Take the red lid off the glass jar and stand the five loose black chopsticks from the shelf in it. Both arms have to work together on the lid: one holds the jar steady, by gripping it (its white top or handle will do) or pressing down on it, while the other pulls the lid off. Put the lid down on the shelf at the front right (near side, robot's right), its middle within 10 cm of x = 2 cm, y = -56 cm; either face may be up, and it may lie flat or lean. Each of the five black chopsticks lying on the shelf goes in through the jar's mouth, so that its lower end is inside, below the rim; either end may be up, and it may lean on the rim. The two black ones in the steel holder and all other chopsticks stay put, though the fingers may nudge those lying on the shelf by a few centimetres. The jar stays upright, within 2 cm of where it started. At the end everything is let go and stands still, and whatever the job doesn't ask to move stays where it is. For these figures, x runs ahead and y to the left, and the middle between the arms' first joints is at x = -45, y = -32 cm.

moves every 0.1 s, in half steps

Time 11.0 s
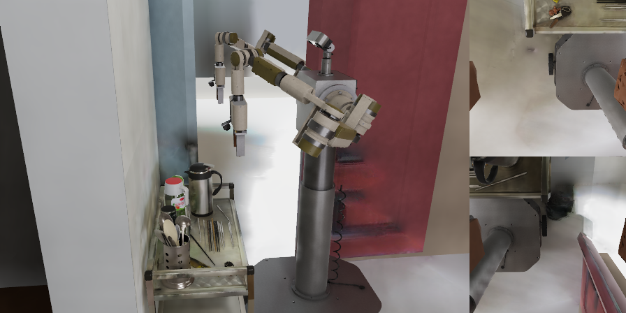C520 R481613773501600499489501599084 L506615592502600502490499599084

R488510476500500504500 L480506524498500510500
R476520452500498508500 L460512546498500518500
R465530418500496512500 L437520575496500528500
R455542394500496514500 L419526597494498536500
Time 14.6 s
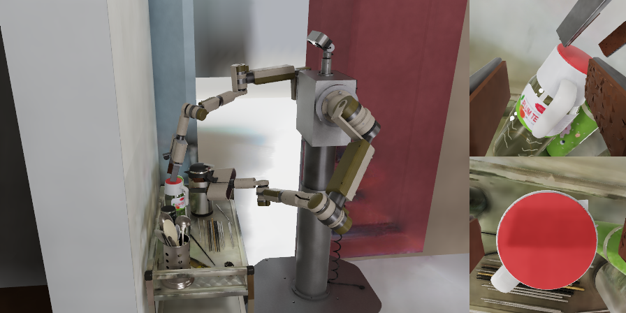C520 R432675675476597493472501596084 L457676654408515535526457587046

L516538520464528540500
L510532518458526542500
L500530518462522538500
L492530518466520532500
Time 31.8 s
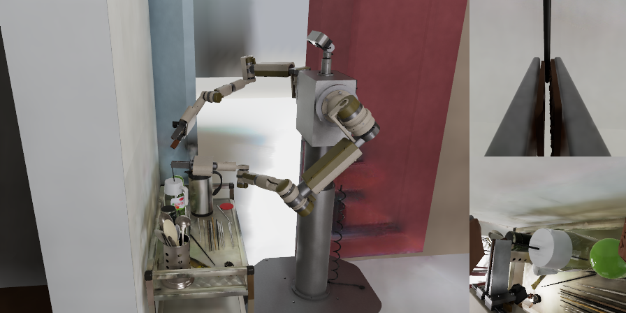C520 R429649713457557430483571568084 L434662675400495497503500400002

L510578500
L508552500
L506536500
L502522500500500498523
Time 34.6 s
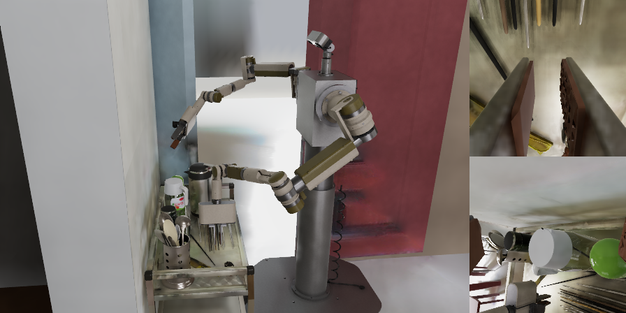C520 R429649713457557430483571568084 L484734636501599484599501512015

L504552500
L504532500
L502514500
hold
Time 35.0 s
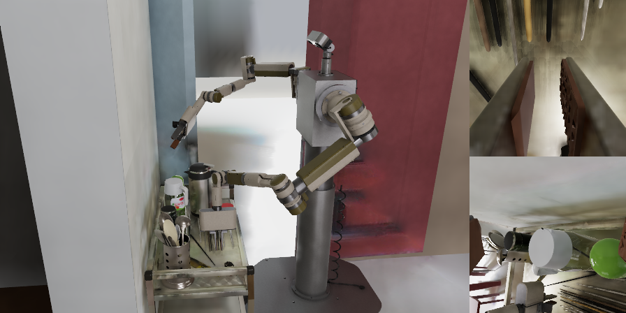C520 R429649713457557430483571568084 L485742637502599485599499512015

hold
hold
L500508500
L498514500
L500514500
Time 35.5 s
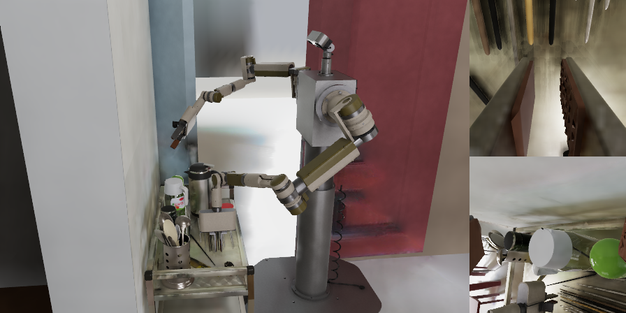C520 R429649713457557430483571568084 L484743637502599485599500512015

L500512500
L500510500
L500508502
L500504506
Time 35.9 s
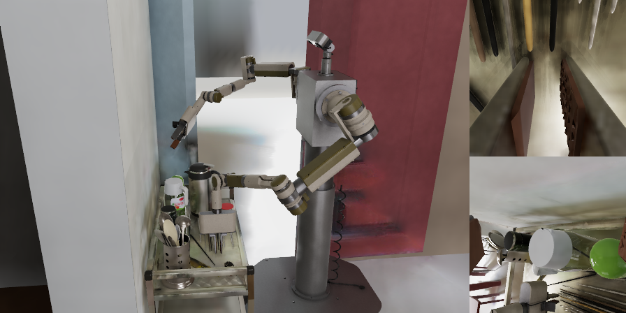C520 R429649713457557430483571568084 L484745637502599485599500512015

L500502510
L498500514
L498500514
L498500514
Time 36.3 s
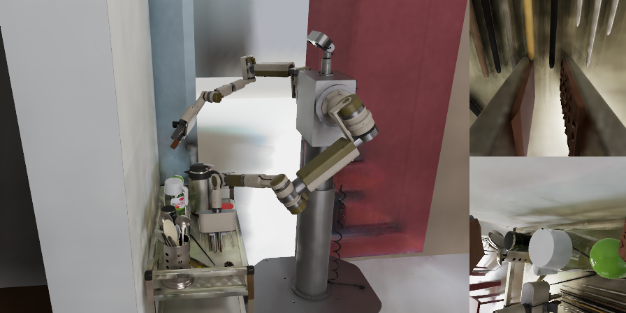C520 R429649713457557430483571568084 L484745640502599485599500512015

L500500514
L500500506500500500485
L500500502500500500485
hold
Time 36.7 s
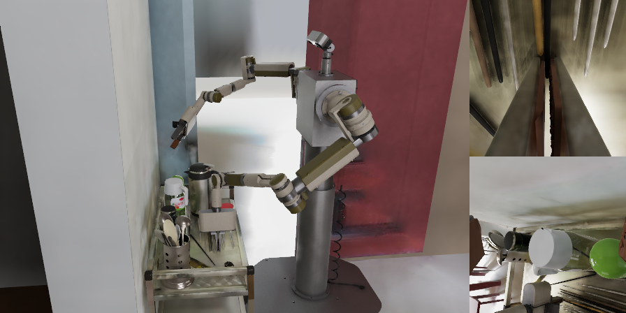C520 R429649713457557430483571568084 L484745641502599485599500511002

hold
hold
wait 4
L490476500498500502499
L482454500
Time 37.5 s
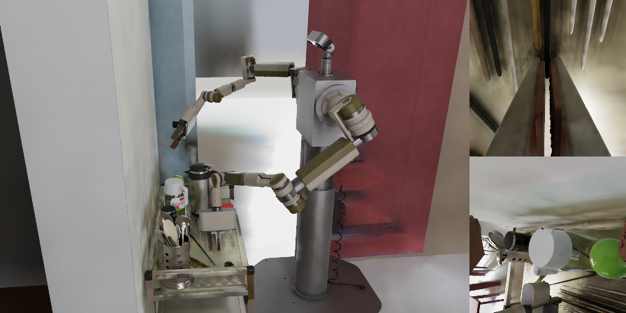C520 R429649713457557430483571568084 L483743641502599484599500512002

L460420504492518510499
L446396510486532518499
L440384515482536522499
L438380517480536524499
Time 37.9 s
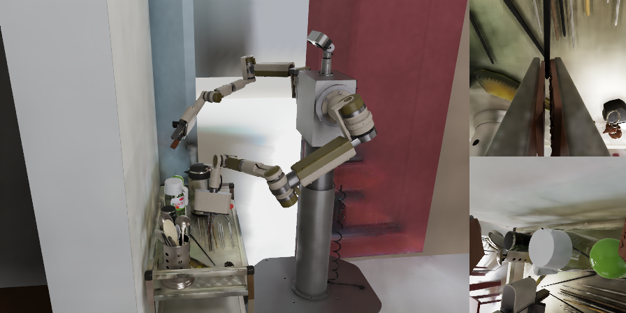C520 R429649713457557430483571568084 L472721642485596474599512489002

L436380521482536528499
L438380523482536528499
L440380527480536528499
L440378531480536530499
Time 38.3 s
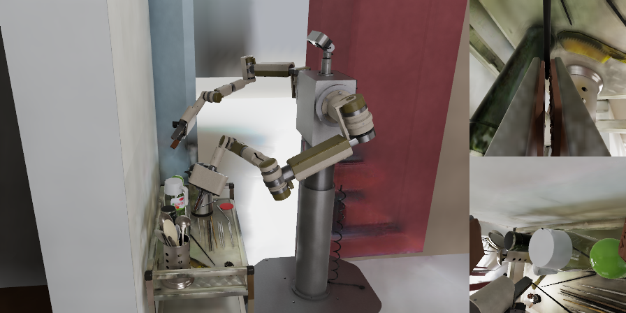C520 R429649713457557430483571568084 L459696647459585468588528461002

L444378534480534530499
L446378534480532532499
L448378536480532532499
L452378536480532532499
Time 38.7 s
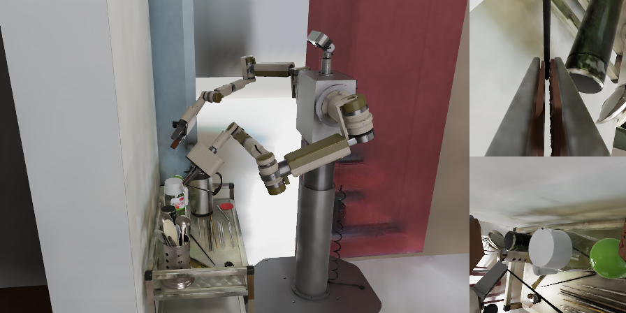C520 R429649713457557430483571568084 L448670654433568470567538436002

L454376536480530532499
L458376536478528530499
L460374538476528530499
L462374538476528532499
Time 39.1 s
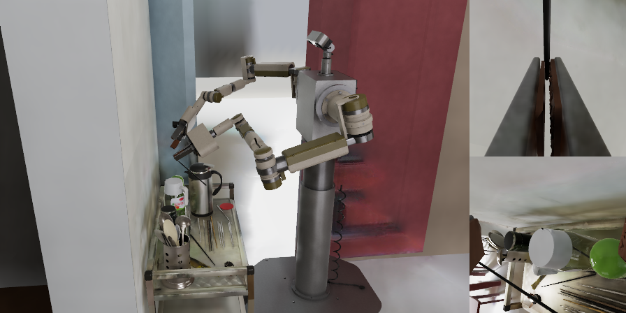C520 R429649713457557430483571568084 L438644662414545477542538417002

L466374538474526532499
L468374538470524532499
L470374540466524536499
L470378540462526538499
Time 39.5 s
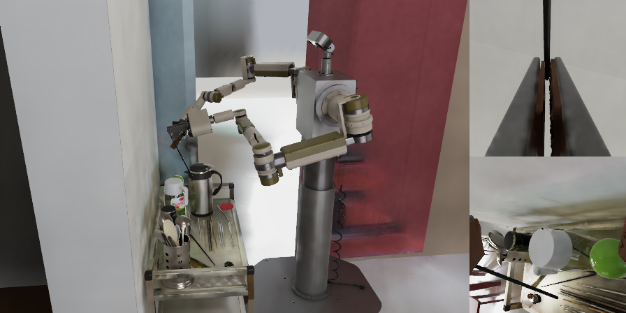C520 R429649713457557430483571568084 L432620670403521486519526405002

L476406532460522534499
L482430520460516530499
L490474512474510520499
L496508502486504510499
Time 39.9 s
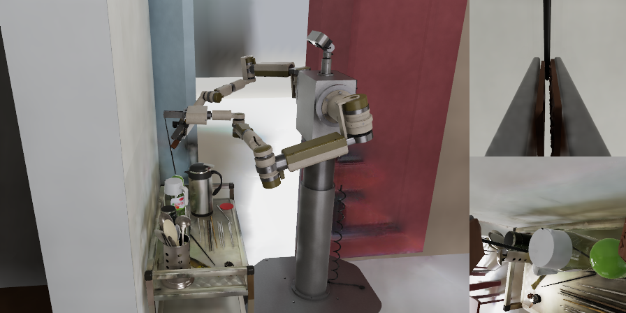C520 R429649713457557430483571568084 L429604675400497497503503400002

L498514500494502504499
L500504500
hold
hold
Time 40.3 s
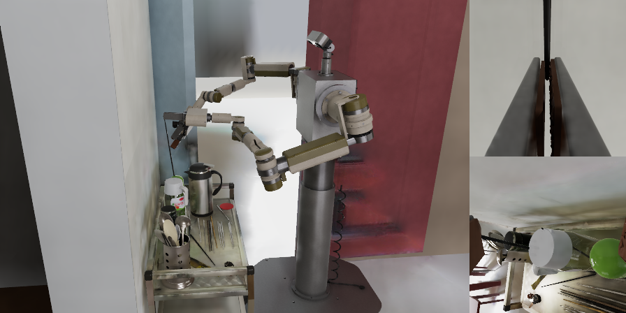C520 R429649713457557430483571568084 L428606676400495498502500400002

hold
L502524500
L506548500
L508584498
L508608498
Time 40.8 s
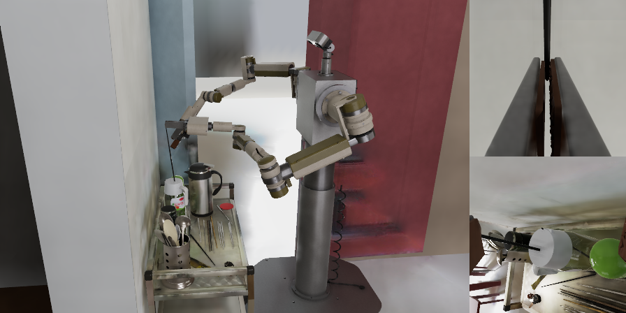C520 R429649713457557430483571568084 L429618675400495498502500400002

L510626498
L512632500
L514632500
L516630500
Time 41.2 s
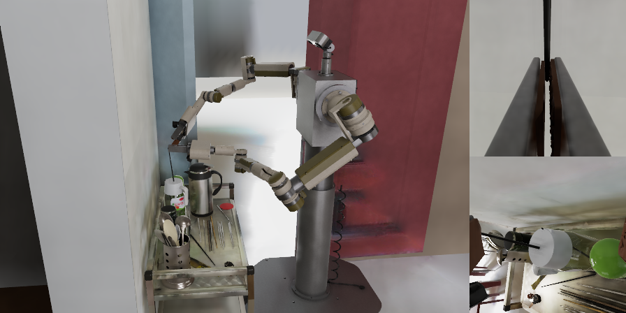C520 R429649713457557430483571568084 L432645675400495498502500400002

L516626500
L514618500
L512598500
L510580500
